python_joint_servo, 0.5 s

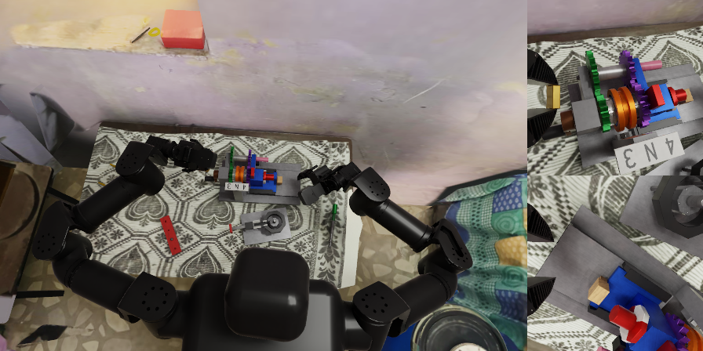R joints -53 -58 64 -119 13 15 66, 432 -121 96, 17 38 -91, 75 55 37, 35. L joints -71 71 -67 -122 10 32 -67, 459 216 187, 22 -36 -91, -93 19 -30, 24. Camera 68 15 1243, 32 1 -95, 6 -100 1
right.servo_j([-0.919, -1.008, 1.110, -2.070, 0.219, 0.256, 1.160])
right.gripper.move(0.035)
left.servo_j([-1.238, 1.234, -1.173, -2.123, 0.173, 0.556, -1.162])
left.gripper.move(0.024)

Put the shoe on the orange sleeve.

right.servo_j([-0.901, -1.230, 1.252, -2.340, 0.709, 0.093, 1.170])
right.gripper.move(0.040)
left.servo_j([-1.109, 1.098, -1.058, -1.953, 0.614, 0.593, -1.036])
left.gripper.move(0.000)
